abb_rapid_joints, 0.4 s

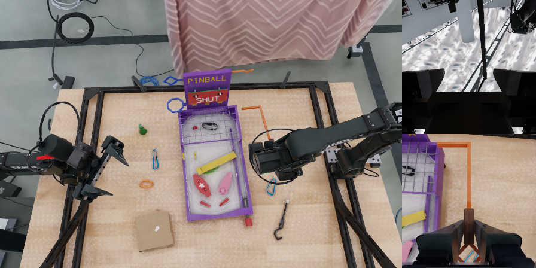R joints 11 86 65 -71 32 -85, 47 -202 144, 53 7 -85, 11 -99 -1, 14. L joints 1 2 1 21 30 -1, -84 249 264, -49 -82 29, 87 -47 15, 80. Camera -312 22 997, 43 1 -90, -2 -100 -2
T_ROB_R: MoveAbsJ [11.1,85.6,65.4,-71.4,32.0,-85.4], vmax, fine, tool0;
T_ROB_R: g_MoveTo 13.7;
T_ROB_L: MoveAbsJ [0.8,2.0,1.5,20.5,29.8,-0.8], vmax, fine, tool0;
T_ROB_L: g_MoveTo 79.8;

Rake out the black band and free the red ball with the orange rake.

T_ROB_R: MoveAbsJ [21.1,103.8,87.6,-78.4,30.0,-81.1], vmax, fine, tool0;
T_ROB_R: g_MoveTo 0.0;
